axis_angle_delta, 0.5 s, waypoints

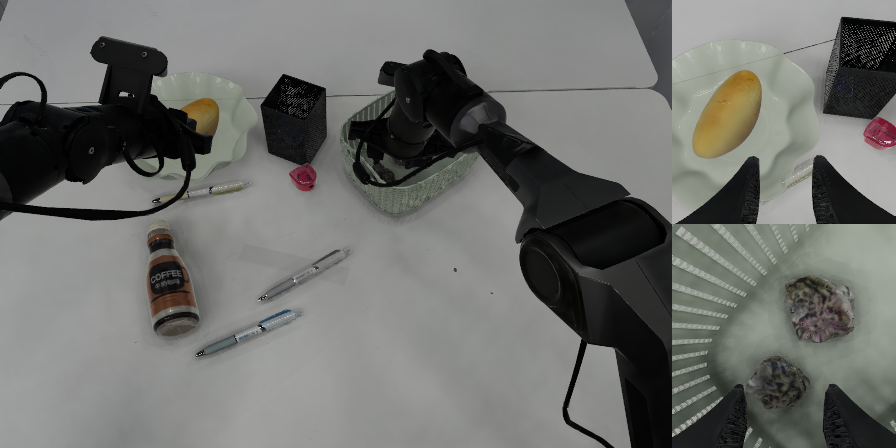R 509 -93 65, 29 8 -95, -12 -98 -12, 37. L 462 183 185, 68 -18 -71, -27 -96 -1, 25. Camera 22 -14 695, 51 0 -86, 1 -100 0

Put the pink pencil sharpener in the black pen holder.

right position: -0.3 1.5 7.2; rotation: -0.45 -0.88 -0.16 16.1; gripper: 3.7
left position: 0.0 0.0 0.0; rotation: 0.63 0.33 -0.70 0.1; gripper: 2.3
